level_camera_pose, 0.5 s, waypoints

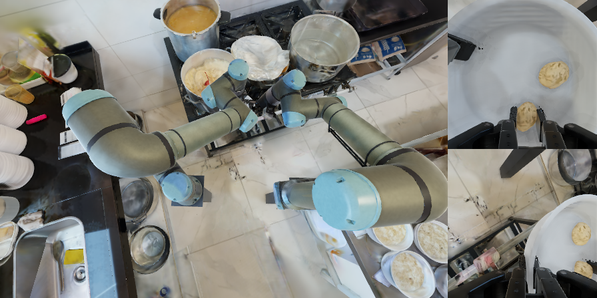R 125 846 454, -39 92 8, -90 -40 17, 9. L 24 846 503, -5 99 13, -92 0 -39, 25. Camera 986, -3 96 29, 100 3 0
R531712363461592508410460517009 L506712376495599513408500461025

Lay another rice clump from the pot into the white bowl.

R531712364461592508410460517009 L506713376495599513408501461025
